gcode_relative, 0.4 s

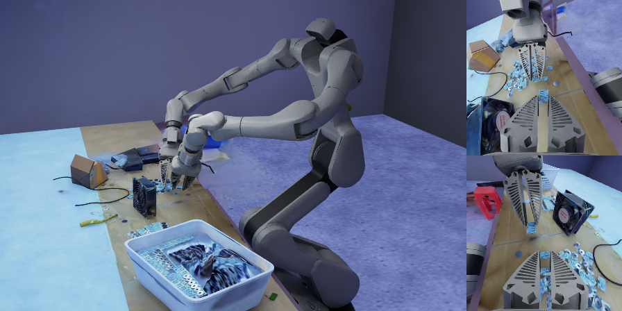R 583 -103 39, 26 64 -72, 96 -27 11, 26. L 564 -5 73, 6 -57 -82, -94 23 -24, 26. Camera 969 1685 823, -32 -88 -34, -94 34 0

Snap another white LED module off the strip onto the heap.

T1 G91 G1 X6.9 Y-6.7 Z-15.7 A1.4 B2.1 C-0.2 S0.0
T2 G91 G1 X0.1 Y0.3 Z-0.1 A0.0 B0.0 C0.0 S0.0
